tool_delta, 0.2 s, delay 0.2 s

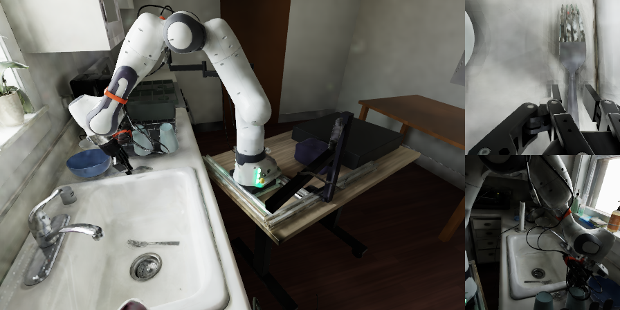R -452 590 863, 29 95 11, 23 5 -97, 30. Camera 605, 0 51 86, 100 0 0

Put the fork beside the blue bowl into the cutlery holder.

R503501500500500500497
